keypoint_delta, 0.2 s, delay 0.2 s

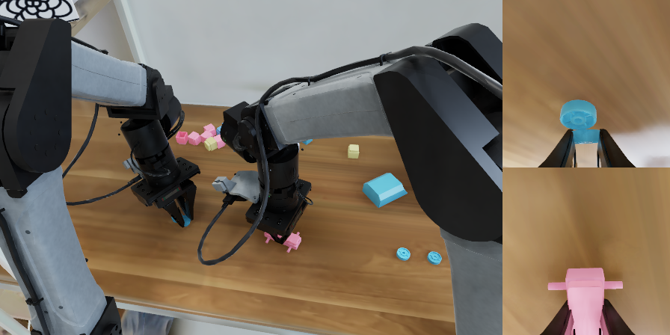R 17 538 355, 2 100 -3, 49 1 87, 18. L -154 536 394, 20 95 -23, 73 2 68, 17. Camera 554, -4 73 69, 100 6 0

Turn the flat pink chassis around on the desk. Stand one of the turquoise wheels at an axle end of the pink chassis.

R499491504488500518501499490 L514480495480505501481505517
